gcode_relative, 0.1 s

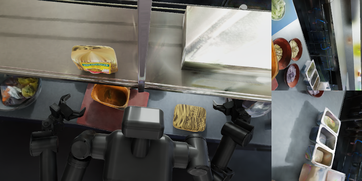R 356 -445 244, 75 29 -60, 37 -93 2, 107. L 236 351 333, 81 -51 -29, -54 -84 -1, 107. Camera -38 3 1416, 31 4 -95, 11 -99 -1

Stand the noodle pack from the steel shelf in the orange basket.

T2 G91 G1 X-4.7 Y0.6 Z22.0 A0.3 B0.0 C-1.9 S106.6
